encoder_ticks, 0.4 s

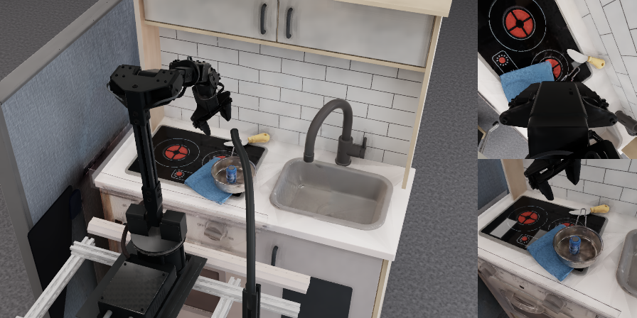R joints 5 -1 28 2 45 -56, 318 20 128, 32 -3 -95, 81 -50 30, 43. Camera -728 -428 930, 73 28 -62, 35 -94 0
2100,2038,2365,2066,2560,1412,43

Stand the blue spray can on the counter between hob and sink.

1982,2133,2368,2106,2652,1415,36
